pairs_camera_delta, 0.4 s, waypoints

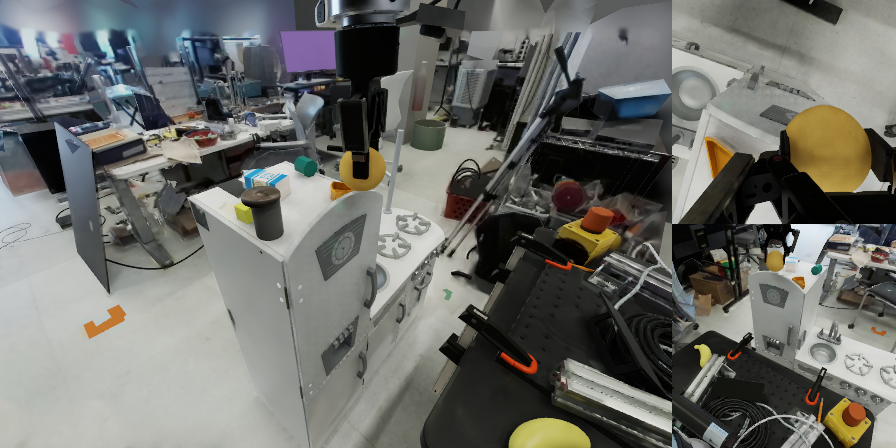R 44 -84 395, 6 86 51, -34 50 -80, 58. Camera 367, 0 -82 -57

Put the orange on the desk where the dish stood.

position x=+182 y=+54 z=-31 rotation rx=+0.8 ry=+2.3 rz=-4.0 grip=-41
